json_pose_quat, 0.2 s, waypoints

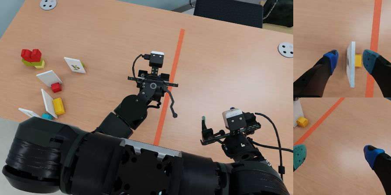R 232 -172 189, 80 37 -47, 48 -87 13, 83. L 352 55 117, 62 10 -78, 9 -99 -6, 34. Camera -9 -5 797, 38 9 -92, 23 -97 0
{"right": {"position": [0.232, -0.172, 0.189], "rotation": [0.072, -0.822, -0.246, -0.509], "gripper": 0.083}, "left": {"position": [0.352, 0.055, 0.117], "rotation": [0.042, -0.942, -0.035, -0.332], "gripper": 0.034}}

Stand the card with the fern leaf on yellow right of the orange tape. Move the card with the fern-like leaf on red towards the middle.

{"right": {"position": [0.243, -0.146, 0.189], "rotation": [0.071, -0.829, -0.232, -0.503], "gripper": 0.073}, "left": {"position": [0.345, 0.062, 0.148], "rotation": [0.041, -0.939, -0.049, -0.337]}}
